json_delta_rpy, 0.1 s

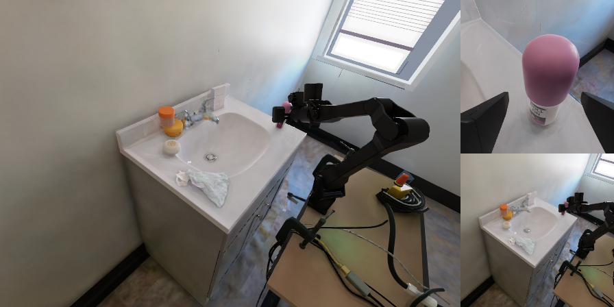R 279 -244 74, 63 -55 -55, -66 -75 0, 70. Camera 70 576 519, 35 -66 -66, -80 -57 15

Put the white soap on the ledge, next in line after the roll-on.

{"arm": {"position": {"x": -2.1, "y": 1.9, "z": 5.1}}}
